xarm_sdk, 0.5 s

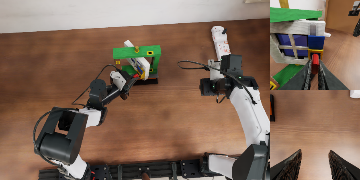R 316 -287 142, 35 1 -94, 1 -100 -1, 53. L 375 19 150, 57 -81 -15, -81 -58 1, 12. Camera 27 34 909, 36 -2 -93, -6 -100 -1
right.set_servo_cartesian([315.9, -287.0, 142.4, -179.7, -20.5, 0.7])
right.set_gripper_position(497)
left.set_servo_cartesian([374.8, 19.3, 149.9, 177.0, -81.2, -51.5])
left.set_gripper_position(111)

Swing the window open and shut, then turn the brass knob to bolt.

right.set_servo_cartesian([316.0, -287.0, 142.3, -179.6, -20.5, 0.8])
right.set_gripper_position(503)
left.set_servo_cartesian([378.9, 35.2, 150.8, 184.3, -81.6, -72.3])
left.set_gripper_position(0)
